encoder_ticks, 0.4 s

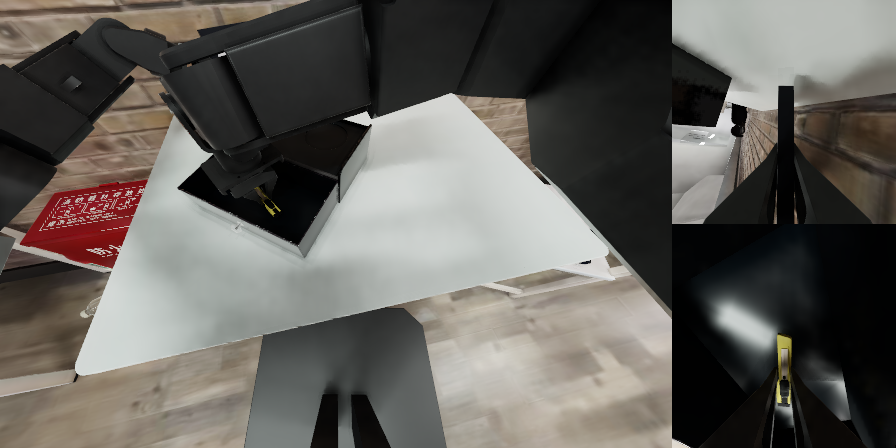R joints -94 -13 98 -93 -110 -62 71, 438 165 18, 1 0 -100, 68 -74 1, 14. L joints 73 -43 -64 46 -85 51 52, 730 279 84, 41 -75 -52, 78 58 -23, 14. Torso joints 177. Base. Camera 218 24 299, 50 1 -87, 1 -100 -1
979,1901,3163,988,802,1344,2857,14,2881,1559,1320,2568,1081,2630,2638,14,177,0,0,2048

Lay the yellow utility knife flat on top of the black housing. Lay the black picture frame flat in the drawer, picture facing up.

974,1905,3157,982,797,1343,2863,3,2913,1545,1318,2603,1138,2616,2702,0,177,0,0,2048
